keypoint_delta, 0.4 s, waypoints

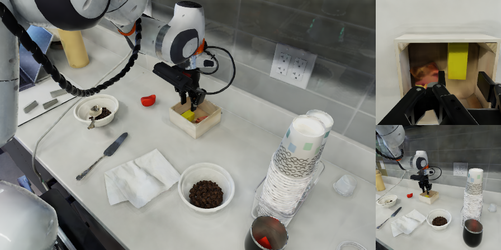R 3 617 751, 0 100 1, -69 0 73, 48. Camera 695, 0 69 72, 100 0 0

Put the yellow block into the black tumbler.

R503539503503500495496501502
